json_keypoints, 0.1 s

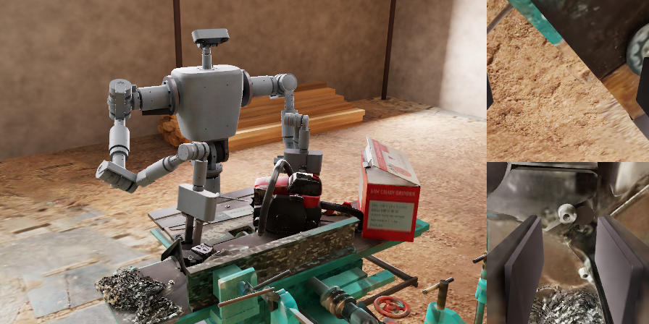R 581 -324 99, 6 -17 -98, 94 34 0, 31. L 352 267 78, -8 3 -100, -57 -82 2, 88. Camera 1908 -841 891, -83 44 -34, 47 88 0
{"right": {"points": [574.0, -303.1, 216.9, 557.5, -332.4, 99.0, 605.2, -315.2, 98.9]}, "left": {"points": [361.9, 263.7, 197.3, 321.5, 223.3, 78.8, 383.2, 311.4, 76.6]}}

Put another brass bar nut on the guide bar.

{"right": {"points": [574.5, -303.6, 211.2, 557.4, -332.6, 93.3, 604.7, -315.3, 93.0]}, "left": {"points": [360.6, 259.9, 197.5, 319.9, 219.6, 79.0, 382.1, 307.9, 76.9]}}
